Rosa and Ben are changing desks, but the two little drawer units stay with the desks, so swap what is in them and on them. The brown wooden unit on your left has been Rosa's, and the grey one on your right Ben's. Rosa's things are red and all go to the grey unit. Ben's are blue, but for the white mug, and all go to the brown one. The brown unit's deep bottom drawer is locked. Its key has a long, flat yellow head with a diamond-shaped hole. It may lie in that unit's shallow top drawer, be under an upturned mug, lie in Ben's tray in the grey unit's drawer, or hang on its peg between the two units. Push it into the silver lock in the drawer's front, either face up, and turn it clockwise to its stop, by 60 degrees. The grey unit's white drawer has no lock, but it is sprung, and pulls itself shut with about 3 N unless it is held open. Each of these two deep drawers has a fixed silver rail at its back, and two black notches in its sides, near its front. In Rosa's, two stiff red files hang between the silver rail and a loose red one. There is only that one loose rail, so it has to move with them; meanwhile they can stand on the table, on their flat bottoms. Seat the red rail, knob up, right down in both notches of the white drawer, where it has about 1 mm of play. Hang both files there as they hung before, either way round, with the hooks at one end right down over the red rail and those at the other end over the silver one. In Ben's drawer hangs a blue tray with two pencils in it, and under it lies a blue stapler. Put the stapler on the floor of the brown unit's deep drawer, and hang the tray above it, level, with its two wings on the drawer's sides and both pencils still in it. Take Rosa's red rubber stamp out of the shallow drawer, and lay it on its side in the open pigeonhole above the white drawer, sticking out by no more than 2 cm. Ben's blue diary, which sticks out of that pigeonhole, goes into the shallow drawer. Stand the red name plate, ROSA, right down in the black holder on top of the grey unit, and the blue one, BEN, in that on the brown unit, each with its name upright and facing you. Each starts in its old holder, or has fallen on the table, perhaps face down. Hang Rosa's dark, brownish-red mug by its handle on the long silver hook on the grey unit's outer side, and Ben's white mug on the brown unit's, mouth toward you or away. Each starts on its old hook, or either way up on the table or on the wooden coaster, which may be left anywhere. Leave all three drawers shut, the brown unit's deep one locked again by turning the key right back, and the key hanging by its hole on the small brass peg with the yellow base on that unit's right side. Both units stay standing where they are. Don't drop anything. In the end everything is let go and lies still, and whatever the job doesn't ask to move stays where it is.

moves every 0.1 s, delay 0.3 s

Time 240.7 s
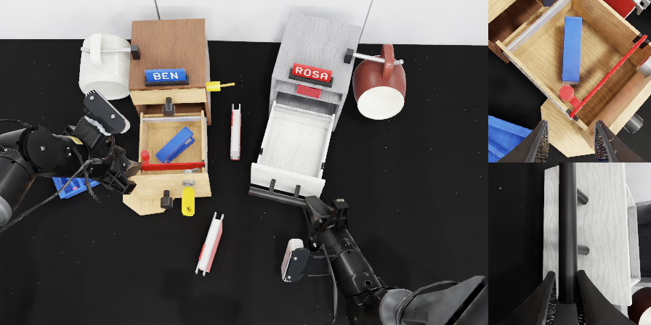C566 R526709325468542585513413547013 L454694337539587532572494431032

L501491508503498498500
L500493506503499499500
L500496504
L500498502
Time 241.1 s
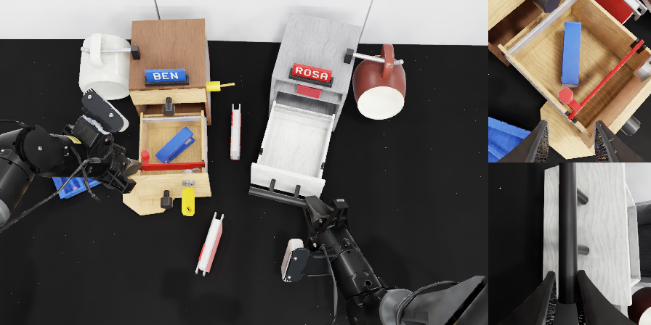C566 R526709325468542585513413547013 L454692338540585533572493431032

hold
hold
hold
hold
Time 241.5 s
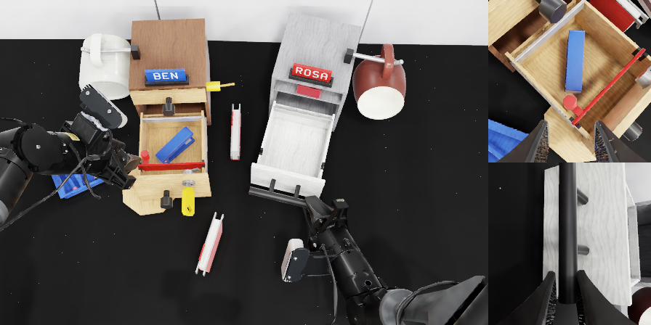C566 R526709325468542585513413547013 L454691339540584536573494432032

L504508503501500500500
L507514506502500500500
L506515505
L507519502
L507519501
L507518501
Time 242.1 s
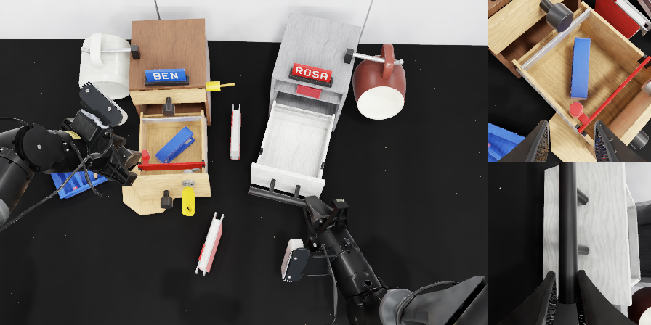C566 R526709325468542585513413547013 L454691341540583539574496432033

L505515499
L505514498
L505514498
L506516499
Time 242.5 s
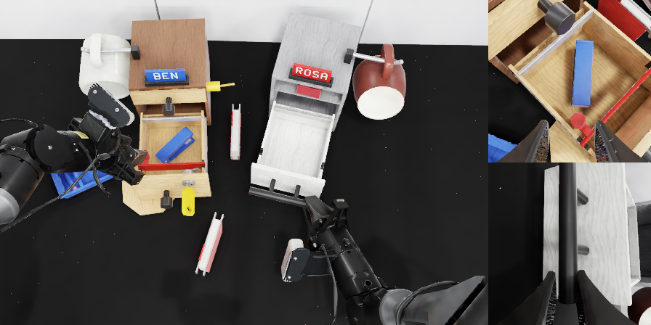C566 R526709325468542585513413547013 L456694343540583540574497432033

L505514498
L504513497
L504513497
L503512497
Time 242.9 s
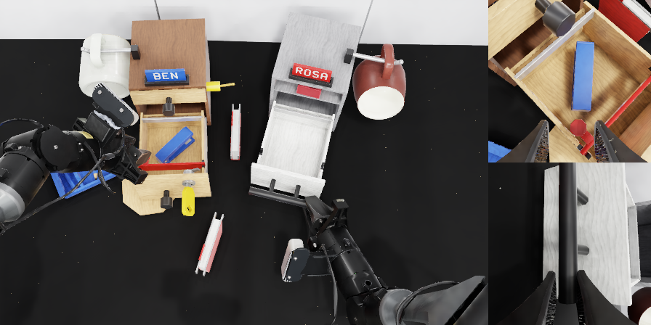C566 R526709325468542585513413547013 L457696344540583540574497432033

L503511496
L502510495
L502509495
L502509495
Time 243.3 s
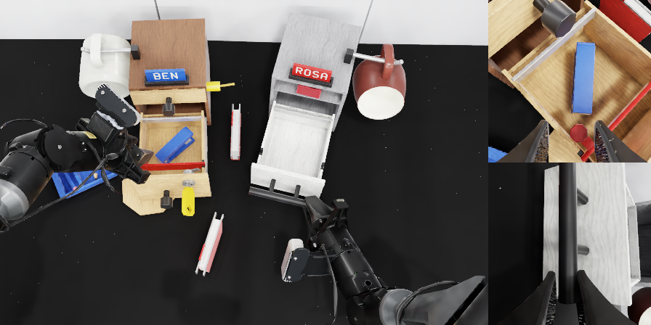C566 R526709325468542585513413547013 L457698345540582540574497432033

L502509495
L502507496498501501468
L501504497499501501468
L500502499500501500482
L499501499500500500489
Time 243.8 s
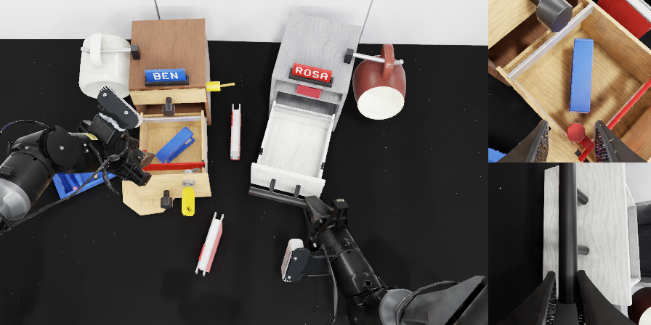C566 R526709325468542585513413547013 L458699344540583538573496432026

L499501499500500500489
L499501499500500500489
hold
hold
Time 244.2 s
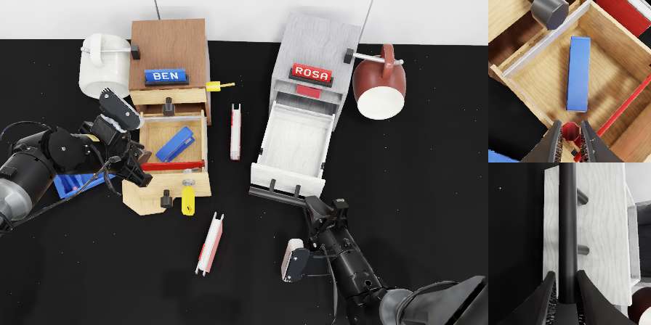C566 R526709325468542585513413547013 L458699344540583538573496432012

hold
hold
L500490499
L500478499
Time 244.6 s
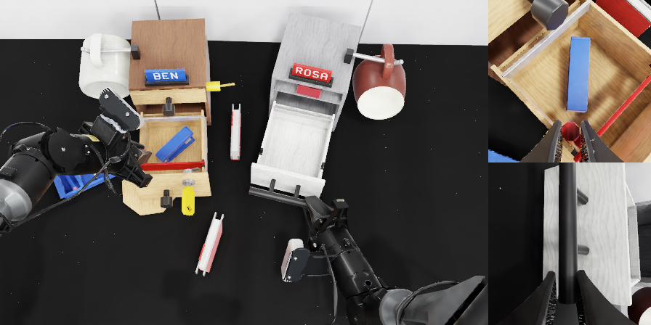C566 R526709325468542585513413547013 L458699344540583538573496432012

L507466500500501500490
L513454504502502500490
L526461506504504499490
L537472509505506499490
L543482509505507499490
L532489508503505499490
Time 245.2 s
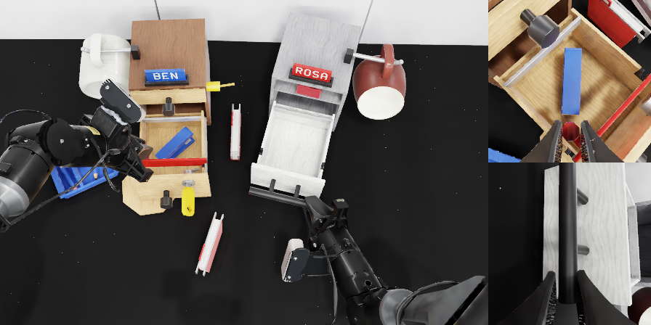C566 R526709325468542585513413547013 L461692344541584536572495430012

L532493506504504499490
L536493507505505499490
L544493508506506499490
L534492508505504499490
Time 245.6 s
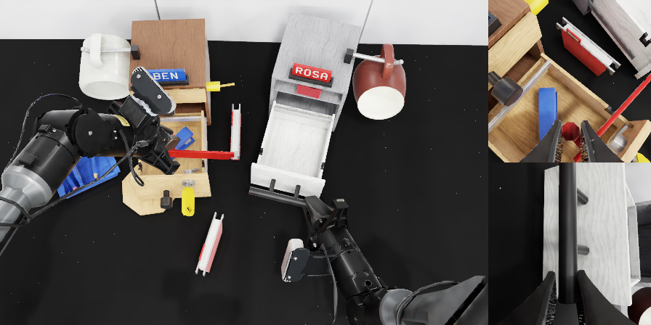C566 R526709325468542585513413547013 L472689345544582536566497425012

L534492508506504498490
L537492509506504498490
L544492509507505498490
L534491508506504498490
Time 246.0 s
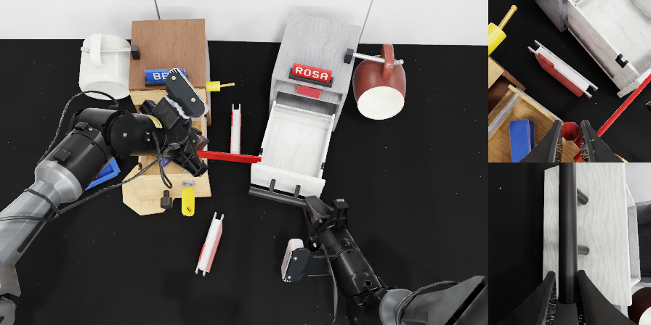C566 R526709325468542585513413547013 L484690345547581534561498421012

L533491507506504498490
L532491508506503498490
L533491508506503498490
L530491507506503498490
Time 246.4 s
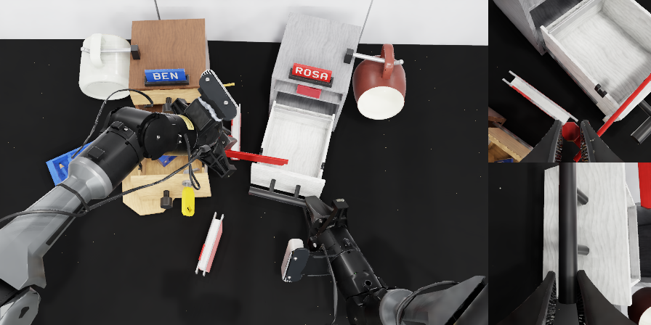C566 R526709325468542585513413547013 L495691346550580534556501417012

L525490507505503498490
L519492507505502498490
L515494506504501498490
L512496506504500498490
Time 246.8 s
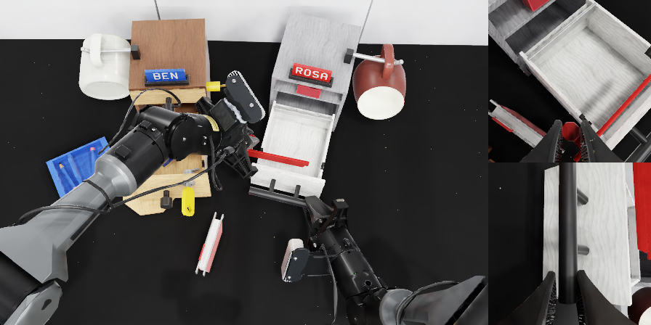C566 R526709325468542585513413547013 L505692347551579533552503414012

L511496506504500498490
L510495506504500498490
L510494506504501498490
L510495506504501498490
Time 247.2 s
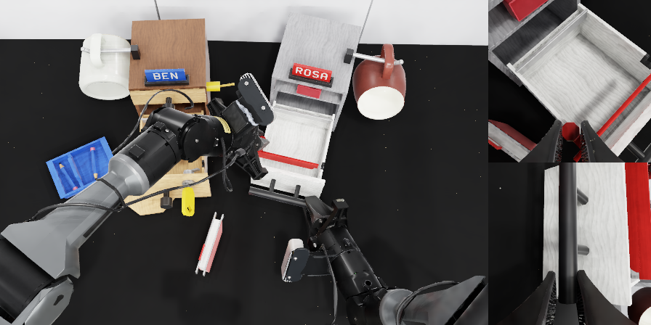C566 R526709325468542585513413547013 L508694347552579533550503413012

L508495505504501498490
L507495504503500498490
L505495503
L504493503
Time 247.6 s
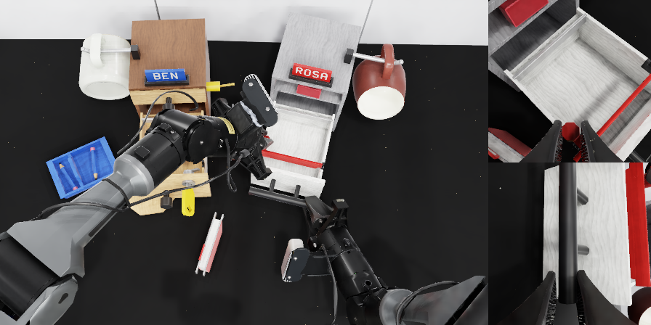C566 R526709325468542585513413547013 L510695348553578534549505413012

L504493503
L504493503
L503493503
L503493503
L502494502
